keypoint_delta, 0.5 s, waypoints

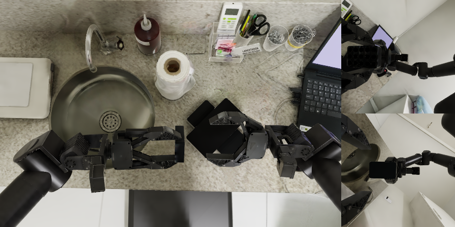R 83 748 63, -100 0 3, 2 -60 80, 102. L 17 718 41, 99 10 5, -2 59 -81, 58. Camera 1072, 0 98 17, 100 0 0

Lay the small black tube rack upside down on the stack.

R440502501499482514500510485 L500500500501476534499524466
